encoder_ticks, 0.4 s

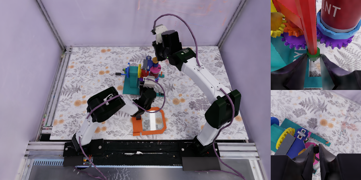R joints 28 97 96 -34 6 -2, 435 -85 287, 78 31 -54, 42 -90 9, 11. L joints -63 125 59 46 -52 -11, 377 -37 71, 98 -8 -17, -9 -100 -4, 22. Camera -194 15 965, 51 2 -86, 1 -100 -1
2367,3156,3144,1662,2119,2030,11,1334,3465,2722,2572,1456,1921,22

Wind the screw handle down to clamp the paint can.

2383,3174,3161,1637,2061,2038,0,1334,3465,2722,2572,1456,1921,0
